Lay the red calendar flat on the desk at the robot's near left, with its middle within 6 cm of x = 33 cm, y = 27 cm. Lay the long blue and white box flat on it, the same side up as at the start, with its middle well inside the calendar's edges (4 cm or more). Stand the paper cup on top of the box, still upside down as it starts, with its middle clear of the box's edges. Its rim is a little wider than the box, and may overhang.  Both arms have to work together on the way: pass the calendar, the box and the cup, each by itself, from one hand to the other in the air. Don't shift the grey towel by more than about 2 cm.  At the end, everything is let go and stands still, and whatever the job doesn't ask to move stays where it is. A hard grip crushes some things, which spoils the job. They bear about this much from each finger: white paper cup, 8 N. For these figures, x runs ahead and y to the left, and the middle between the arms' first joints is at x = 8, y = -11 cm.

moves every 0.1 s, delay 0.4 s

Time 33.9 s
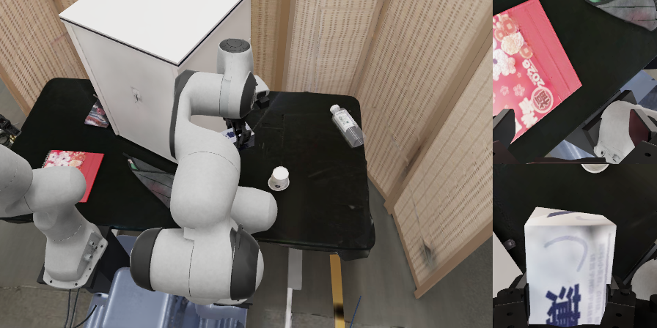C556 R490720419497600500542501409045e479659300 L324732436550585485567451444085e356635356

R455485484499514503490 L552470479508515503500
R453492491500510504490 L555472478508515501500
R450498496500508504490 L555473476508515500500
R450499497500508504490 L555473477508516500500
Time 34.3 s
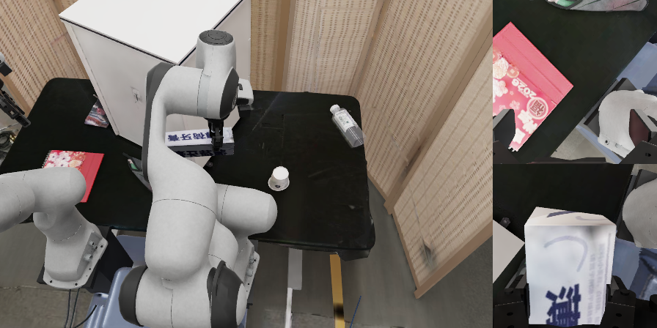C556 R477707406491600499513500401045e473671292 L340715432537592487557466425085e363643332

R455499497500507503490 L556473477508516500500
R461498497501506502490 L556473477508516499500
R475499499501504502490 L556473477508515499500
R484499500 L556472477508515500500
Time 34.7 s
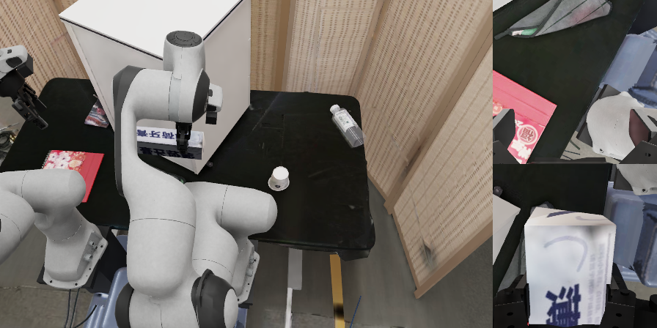C556 R456703402486599500498500400045e470676290 L363703423533594490538477410085e363656314

R496499501 L555474478507515500500
L554475478507515500500
L545486483506512500500
L537496487505509500500
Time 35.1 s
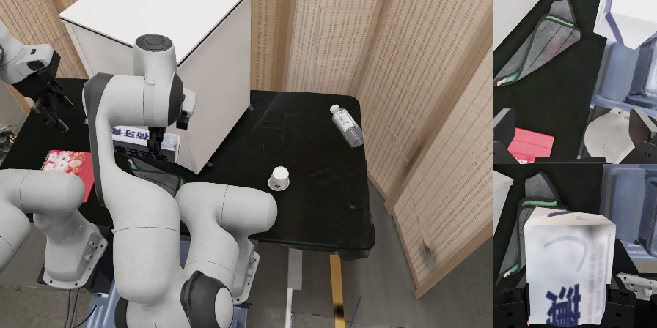C556 R442703400483599502492500400045e469678289 L389690412532595494511490401085e357666305

L525514494503504499500
L517524497
L512530499
L511528500
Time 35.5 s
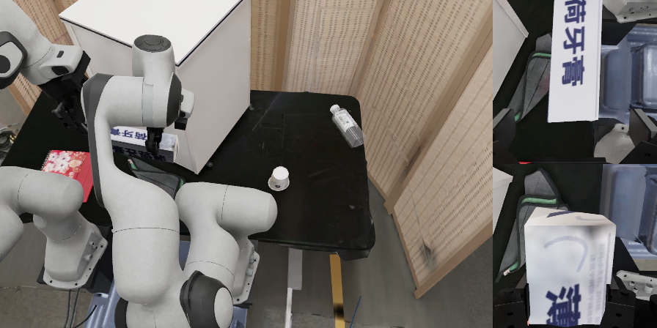C556 R441703401483599502491500400045e469678289 L407684405531595496493498400085e353669304

L508520501501500500460
L505515501501500500460
L503506500501500500460
L502502500500500500460
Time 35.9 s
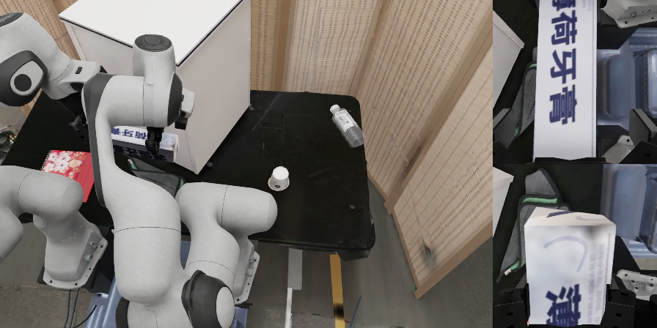C556 R442703401483599502491501400045e469678289 L413693403531595497491500400085e352673302

L501500501500500500460
L501500500500500500460
R499500502 L501500498500500500460
R499500502 L501501498500500500460
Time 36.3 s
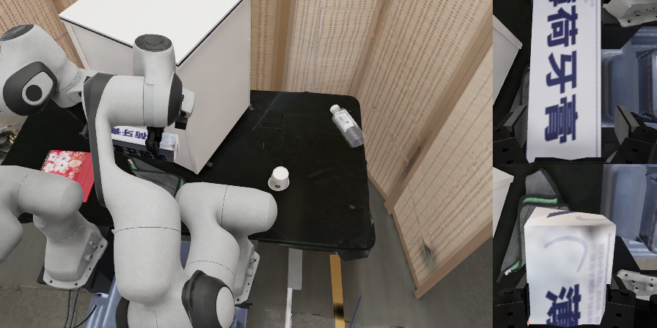C556 R442703401483599502491500400045e469678289 L415698403531595497491500400055e352675301

R499500502 L501501498500500500460
R499500502 L501501498499501500460
L501501498
L501501498
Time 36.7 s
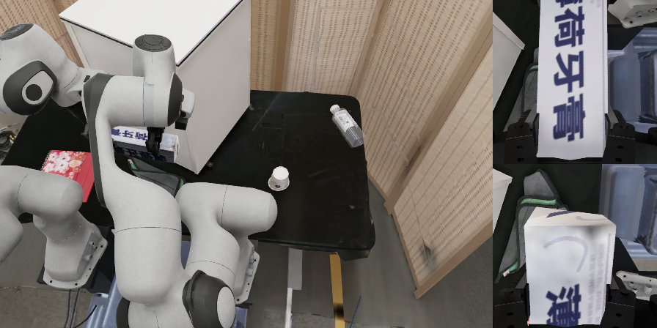C556 R442703400483599502491500400045e469678289 L415698404531595498491501400041e352674301

R499499502 L501501497
R499499502 L501501497
L501501497
L501501497
L501501497
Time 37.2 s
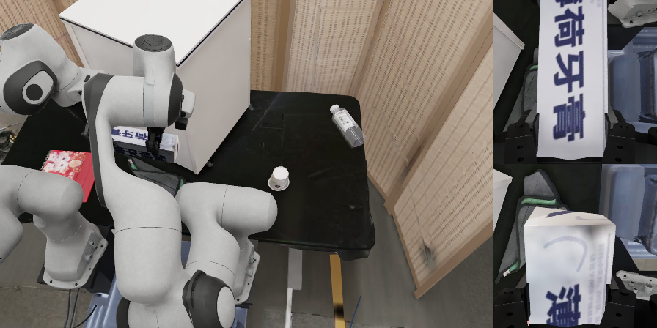C556 R442703400483599502491500400045e469678289 L415698404531595498491500400041e352674301

L501500497
L501500497
L501500497
L501500497
R499500501500501500540 L501500497
R499500501500501500540 L501500497
R499500501500501500540 L501500497
R500500500500499500533 L501500498
R500501500500500500523
R500502498499500500514 L500499502
R500502498499500500505 L500499503
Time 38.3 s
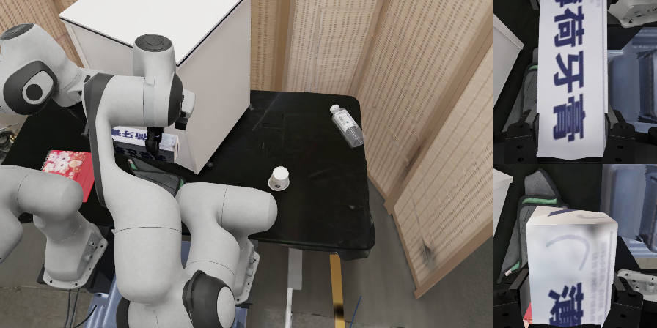C556 R441703401483598502490500400057e469678289 L415698403531595497490500400041e352674301

R500501498 L500499502
hold
hold
hold
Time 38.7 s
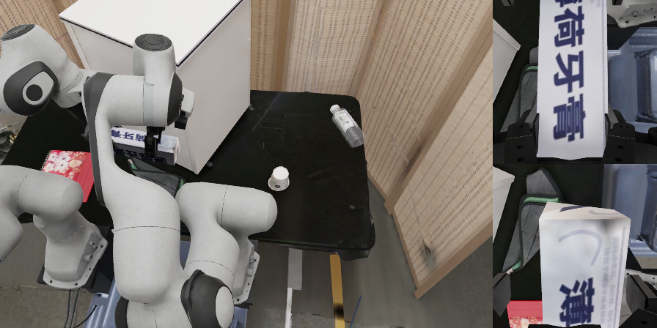C556 R441703401483598502490501400085e469678289 L415698403531595496490499401041e352674301

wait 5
R506500499
R511500499
R526501499
R535501499 L499501501
R547505503500501500500 L491503507500502500490
R552507508500502501500 L483505512500503500490
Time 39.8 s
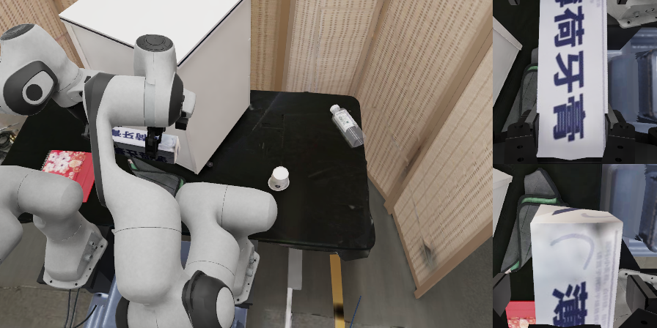C556 R442703401482598502490500400085e469678289 L415698403531595497490500400041e352674301

R557512517500503501500 L467509523500506499490
R559514523501503501500 L457511529500509498490
R560515526500503501500 L448514535499510498490
R560516525500503502500 L447514537498511498490
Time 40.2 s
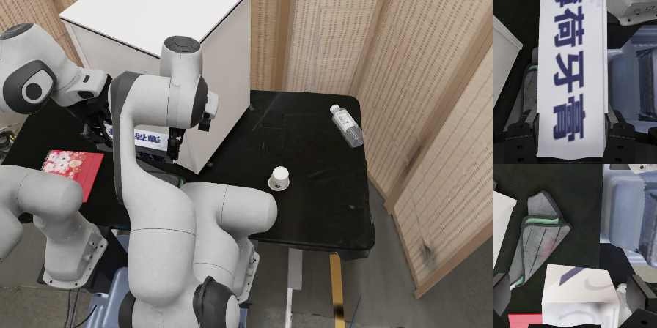C556 R458704401482598502489500401085e471678288 L413699405531595496488500401041e352673302

R560515525500503502500 L447514538499511499490
R560515525501504502500 L446513538499511498490
R558519521501505503500 L447512537499512498490
R557523517501506504500 L446512536499512498490
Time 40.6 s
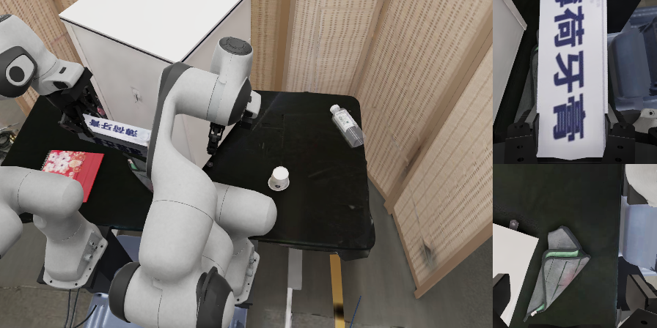C556 R482710410480598504484500401085e469670294 L395704417533594492476500403041e350665308

R553533510503507507500 L447513537499511499490
R550538505504509509500 L448513537499511499490
R548545499505510510500 L451517534499512498490
R548547498505511510500 L452521531499512498490
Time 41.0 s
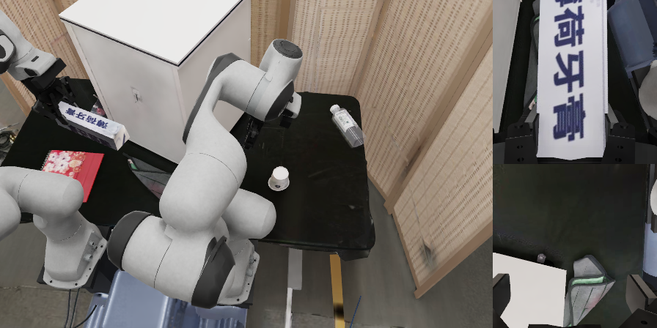C556 R505718419475597506476500403085e470654307 L372709433534593485460500408041e349650323

R546548498505511511500 L459534519498512498490
R545547499505510511500 L464543511498513499490
R534545503505509510500 L471553503498513498490
R524543506505508509500 L473558500498513498490
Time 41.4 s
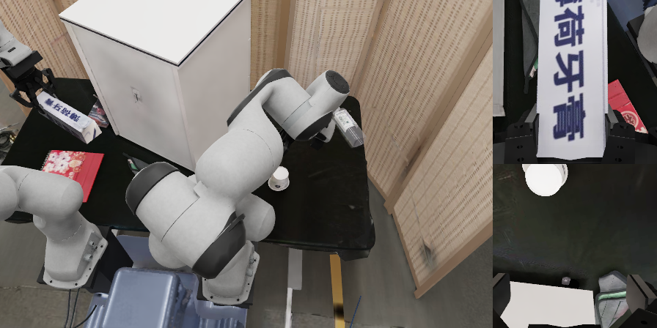C556 R525735421464592516462501407085e478644320 L351717447534592478445500416041e347639344

R505542508504506507500 L474561498498513498490
R497540509504505506500 L474560499498513499490
R492532509504504504500 L480557500499511499490
R495526507503503503500 L484555500499509499490
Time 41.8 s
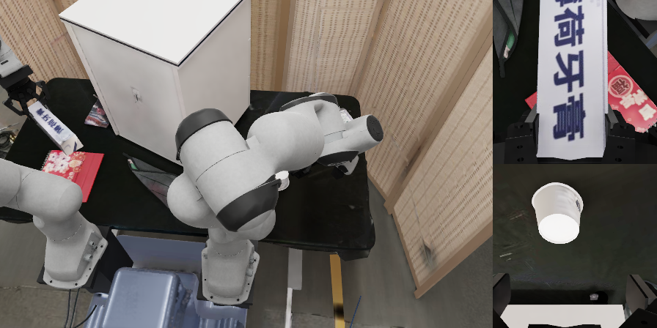C556 R541757420452582530447500415085e494635341 L334739451531590469429500429041e348634366

R498513504 L492549501500505499490
R500506502 L497545501
R503500501 L501533501
R502500500 L502525500
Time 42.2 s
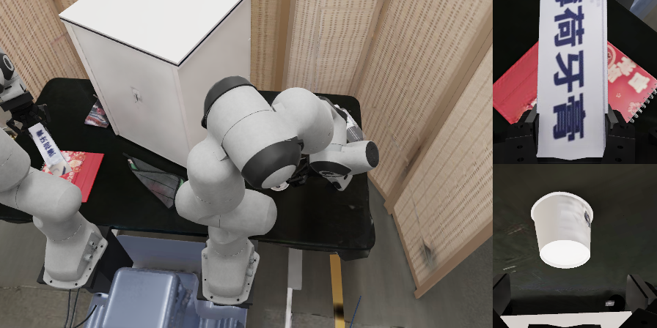C556 R538771423448577537442500419085e503633357 L324763450527589462419500442041e353635388

L502511501
L502505500
hold
hold
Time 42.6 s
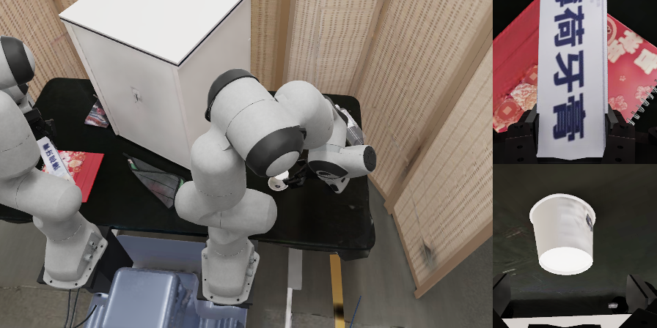C556 R538772424447577537442499419085e504634361 L323778450526589462418500443041e358639404

L502500500
L502500500
hold
hold
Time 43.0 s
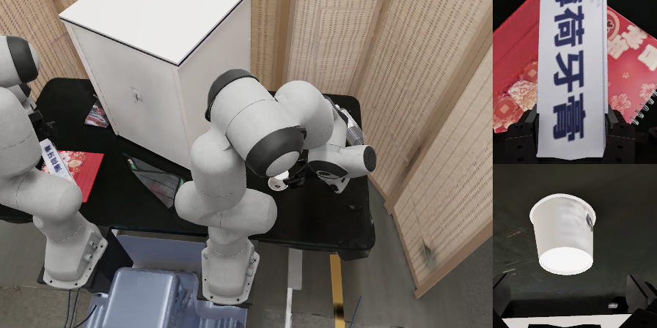C556 R538772424448577537442500419085e504634361 L323780450527589462418500443041e359640406

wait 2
R500501501503500504500 L501503500
R500502501506500508500 L500507500
R501507502511500515500 L500516500
R500509504515500520500 L499522500
R499512505517500523500 L500520501
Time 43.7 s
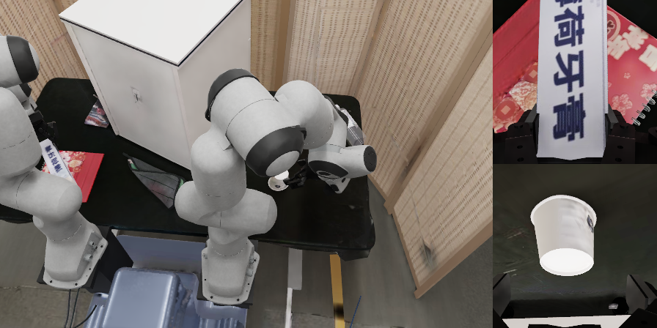C556 R538772424447576538442500419085e505634364 L324780450527588462418500443041e359640407

R497512506516499522500 L499514501
R490510511513499518500 L499507502
R486510514510500515500 L498505501
R481510516507500510500 L499503501500501500540
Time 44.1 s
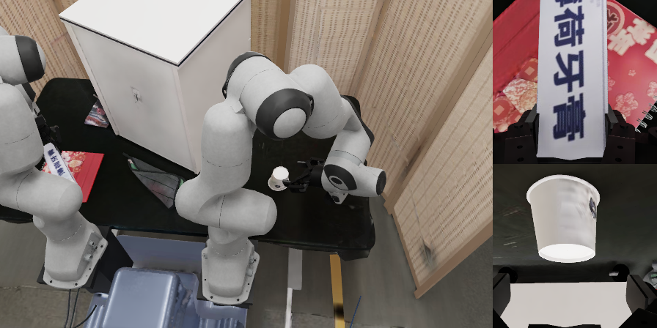C556 R537775425432554549441500419085e512641386 L324786450527588461418500443041e360642411

R482509515505500507500 L499501501500501500540
R485506512502500503500 L499501501500500500540
R486503511 L499500500500500500537
R489503507 L499500500499500500528
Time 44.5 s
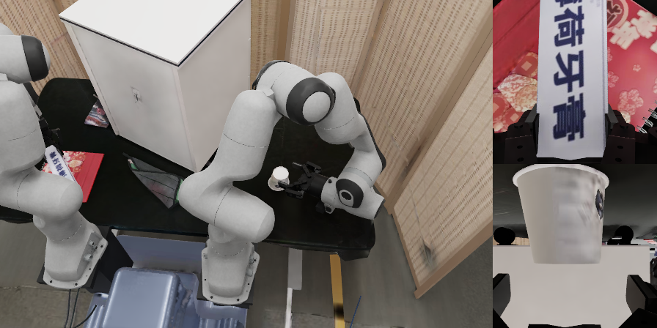C556 R531780430421524557442500419085e527658405 L324789450527588462418500443041e360644415

R491502505 L500500501499500500520
R497500502500500500466 L497492504500500500512
R499499500500500500466 L495484507
R499499500500499500469 L492470510
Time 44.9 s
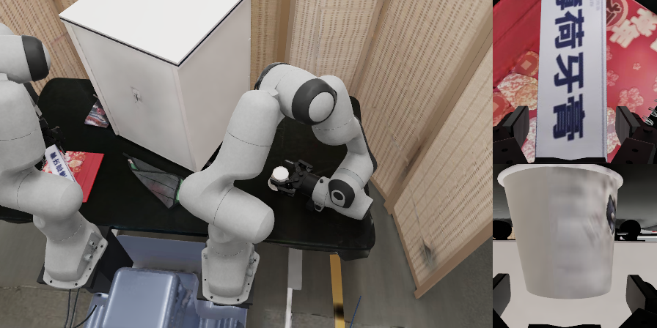C556 R526783434421520557442500419085e529662408 L324789450527588462418500443069e360644415

R499499500499499500479 L491463512
R499499500499499500489 L492452511
L493445509
R499498499 L494443507
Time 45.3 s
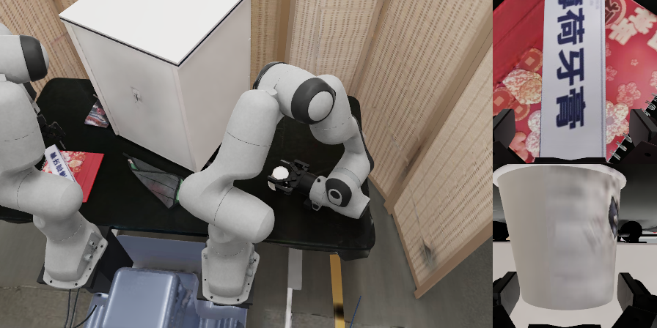C556 R525783434421520557442500419067e528662409 L322785452527588462418501443085e360643413

R499497499 L494446506
R499489500 L497467504
R500483500 L499483502
R503473498 L500498499
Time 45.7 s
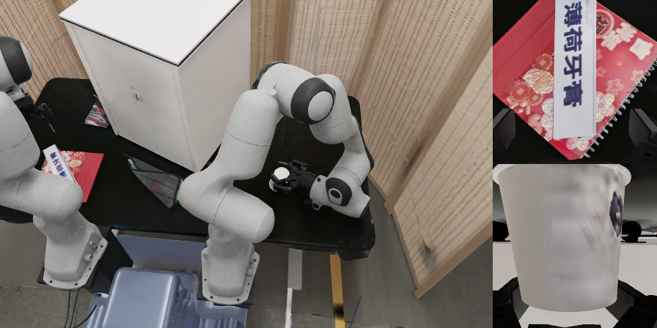C556 R525783434420521557442500418051e527661408 L319765457527588462418501443085e356638402

R505468496
R506465494
R506465494
R504478495
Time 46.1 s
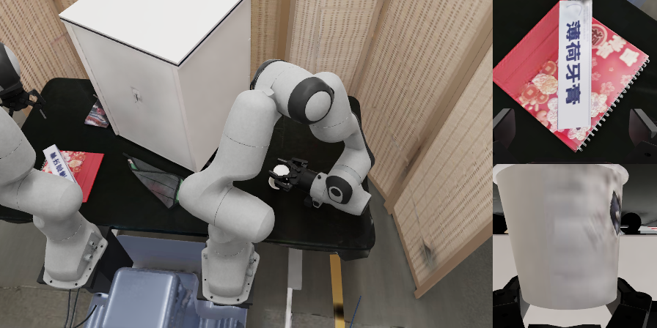C556 R525776434420521556442500418051e525656403 L317753459527588462418501443085e354636395

R502489498
hold
hold
hold
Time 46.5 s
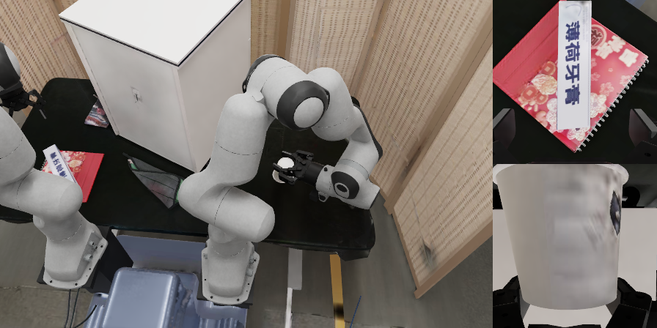C556 R528764433420521557442500419051e521648395 L317753459527588462418501443085e354636395

hold
hold
R500493500
R500486501500499500500
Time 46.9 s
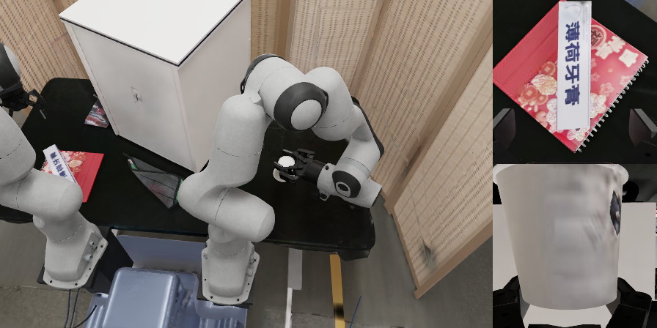C556 R528763432420521556442500418051e519645392 L317752459527588462418500443085e354636394

R500468502500497500500
R500456503500495500500
R500444503500494500500
R501440503500493500500
R501438503500493500500
R501439504499493500500
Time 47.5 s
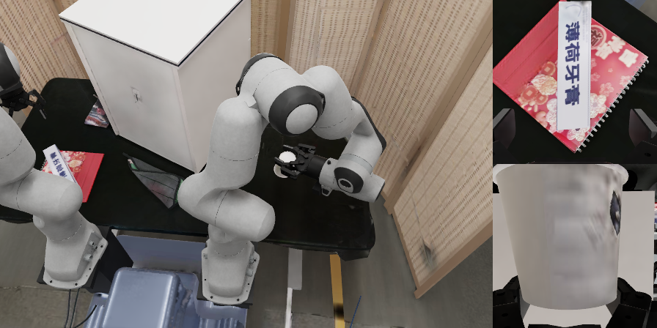C556 R528754433418521554445500417051e516642387 L317752459527588462418500443085e354636394

R500440504499493500500
R500440504500493499500
R498441504500494499500 L501498500
R496441503499494500500 L502496499499499500500
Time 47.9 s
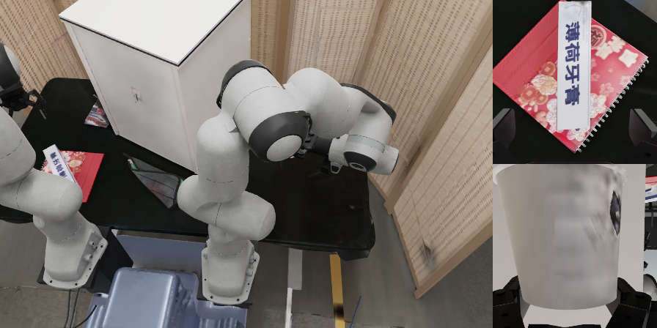C556 R528726435413520545454500411051e506635367 L317752459527588462418500443085e354636394

R490442502499494500500 L507483496497496497500
R487442502500494500500 L511472493496494494500
R481442502500494500500 L517453490494490490500
R479443501500494500500 L521444486492488489500
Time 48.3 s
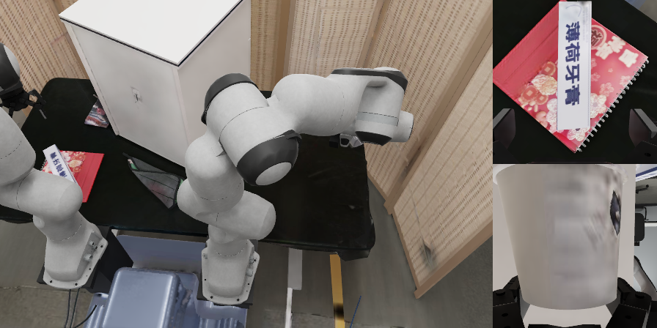C556 R528704437410521538461500408051e501633356 L318752459527588461418500443085e354635394

R477443502500495500500 L524438485491487487500
R478443502500495500500 L525439487491487488500
R478443501500495500500 L525440486491487487500
R478443501499495500500 L525440486492487488500
